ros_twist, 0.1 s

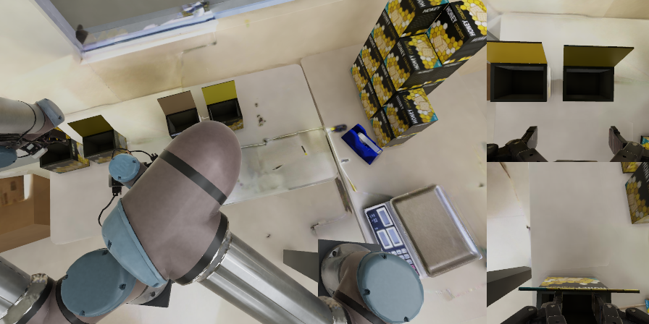R 280 367 217, 6 15 -99, 99 14 8, 39. L 408 699 295, 6 -7 -100, 25 -96 8, 88. Camera 66 -21 1192, 30 4 -95, 1 -100 -3

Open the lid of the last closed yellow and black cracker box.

right_twist: {linear: {x: 0.002, y: -0.003, z: 0.000}, angular: {x: 0.00, y: 0.00, z: 0.00}}
right_gripper: {position: 0.039}
left_twist: {linear: {x: 0.000, y: 0.000, z: 0.000}, angular: {x: 0.00, y: 0.00, z: 0.00}}
left_gripper: {position: 0.087}
